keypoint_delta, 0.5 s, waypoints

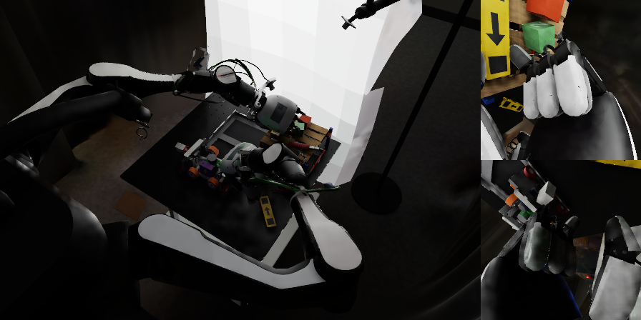R 13 809 564, -20 92 -34, 57 -17 -80, 39, tips 36 103 71, 37 40 76, 23 74 6, 39 72 -7, 54 70 -19. L 111 790 781, 0 100 -1, 88 0 -48, 24, tips 36 -98 73, 36 -48 76, 19 -74 13, 34 -73 -1, 49 -73 -14. Camera 899, 0 77 64, 100 0 0

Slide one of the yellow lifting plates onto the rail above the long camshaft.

R500500500496501506504499495t500499500i500500500 L494480503480501512523501489t500500500i500500500l500500500
